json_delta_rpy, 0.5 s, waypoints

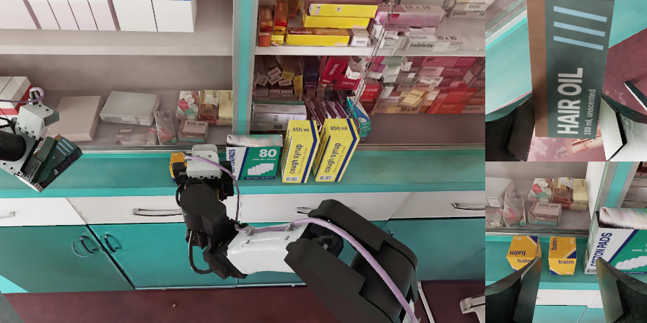R 422 67 1039, 100 2 -1, 2 -100 4, 61. L 444 458 1007, 53 -18 -83, -49 -87 -12, 65. Camera -8 14 1591, 63 -4 -78, -2 -100 3

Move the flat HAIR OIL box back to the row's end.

{"right": {"position": {"x": -0.1, "y": -0.1, "z": 0.0}}, "left": {"position": {"x": 20.2, "y": -105.8, "z": -19.1}, "rotation": {"roll": 3.6, "pitch": -0.2, "yaw": -35.4}, "grip": 0.69}}
